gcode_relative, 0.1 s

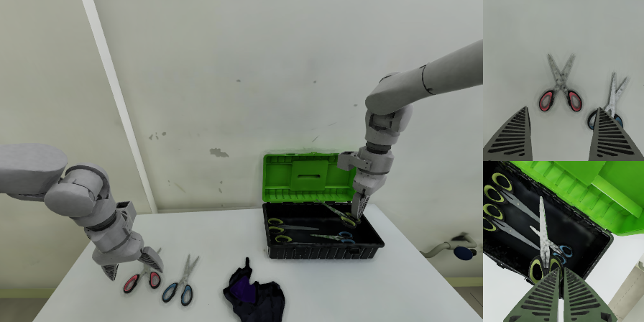R 518 -361 140, -3 -5 -100, 56 -83 2, 5. L 370 324 72, 10 1 -99, 15 -99 1, 119. Base. Camera 46 26 626, 86 0 -50, -1 -100 -1

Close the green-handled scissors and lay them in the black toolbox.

T1 G91 G1 X-0.5 Y-1.6 Z-0.3 A-0.1 B0.1 C-0.1 S0.0
T2 G91 G1 X0.4 Y1.0 Z-0.2 A0.0 B0.0 C0.0 S119.9
